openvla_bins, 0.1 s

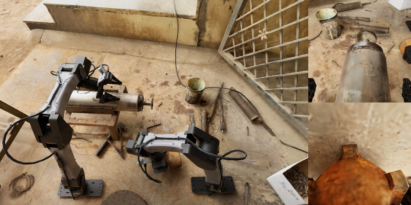R 52 283 888, 42 46 78, -13 -82 56, 94. L -165 -54 831, 91 24 35, -1 83 -56, 93. Camera 938, -1 -56 -83

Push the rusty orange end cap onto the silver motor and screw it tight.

128 128 128 128 128 128 237 128 128 128 128 128 128 255
